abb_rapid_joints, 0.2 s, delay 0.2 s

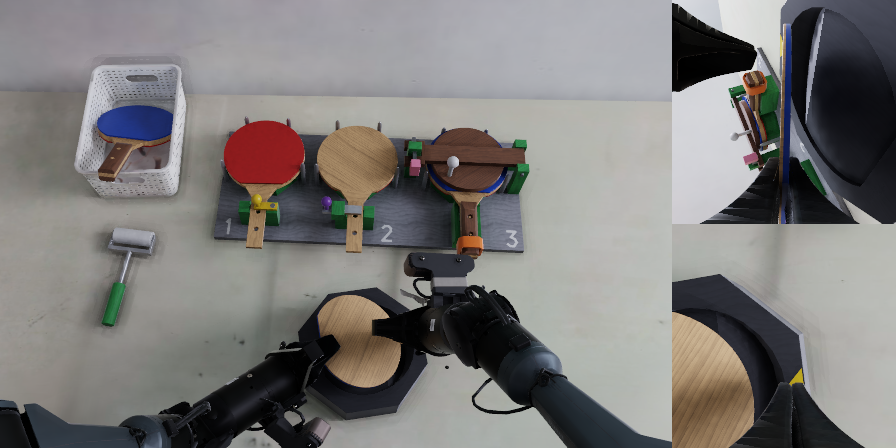R joints 28 90 -47 1 33 25, 287 -154 94, 29 16 -94, 5 -99 -15, 0. L joints -57 104 -29 -12 -46 105, 251 -27 110, 63 -68 -39, -9 43 -90, 4. Camera -2 -50 946, 46 2 -89, 4 -100 0
T_ROB_R: MoveAbsJ [27.6,90.4,-46.8,1.2,32.8,24.5], vmax, fine, tool0;
T_ROB_R: g_MoveTo 0.0;
T_ROB_L: MoveAbsJ [-57.1,104.5,-29.1,-11.7,-46.4,105.3], vmax, fine, tool0;
T_ROB_L: g_MoveTo 3.9;

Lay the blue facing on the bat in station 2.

T_ROB_R: MoveAbsJ [27.4,89.0,-50.4,3.1,37.9,30.2], vmax, fine, tool0;
T_ROB_R: g_MoveTo 26.0;
T_ROB_L: MoveAbsJ [-57.1,104.5,-29.1,-11.7,-46.5,105.3], vmax, fine, tool0;
T_ROB_L: g_MoveTo 0.0;
